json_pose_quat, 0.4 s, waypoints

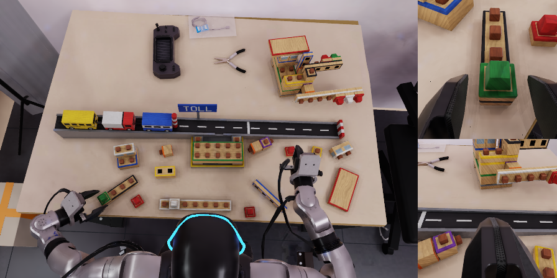R 341 -245 145, 96 2 -26, 2 -100 0, 0. L 178 336 38, 54 -67 -51, -77 -64 2, 51. Camera 49 -6 985, 34 2 -94, 6 -100 0
{"right": {"position": [0.341, -0.245, 0.145], "rotation": [0.005, -0.795, -0.011, -0.607], "gripper": 0.000}, "left": {"position": [0.178, 0.336, 0.038], "rotation": [0.219, 0.786, -0.366, 0.447], "gripper": 0.051}}

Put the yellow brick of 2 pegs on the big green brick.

{"right": {"rotation": [0.004, -0.795, -0.010, -0.606]}, "left": {"position": [0.194, 0.299, 0.068], "rotation": [0.203, 0.785, -0.447, 0.377], "gripper": 0.052}}
